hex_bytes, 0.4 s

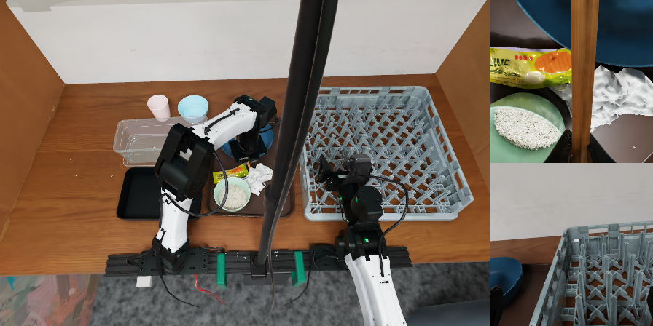R 257 714 421, -10 6 99, 99 12 9, 93. L -5 811 467, -5 100 -5, 95 6 29, 7. Camera 914, -1 87 50, 100 1 0

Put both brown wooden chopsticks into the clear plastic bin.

8008008008008008000008128057467FB853812FFF
